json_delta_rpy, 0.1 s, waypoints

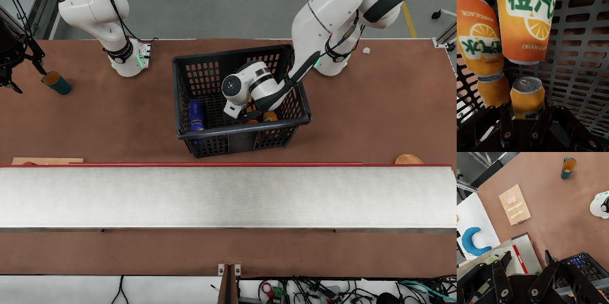R 441 -546 485, 24 -6 -97, -89 38 -24, 81. L 258 92 49, -33 22 -92, 14 -95 -28, 66. Camera 830 11 1019, -32 -1 -95, 0 100 -1

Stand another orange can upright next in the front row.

{"right": {"position": {"x": 0.1, "y": 0.0, "z": -0.3}, "rotation": {"roll": 0.2, "pitch": -0.1, "yaw": -0.1}, "grip": 0.90}, "left": {"position": {"x": 4.3, "y": -14.0, "z": 63.7}, "rotation": {"roll": -0.7, "pitch": -0.4, "yaw": 0.3}, "grip": 0.29}}
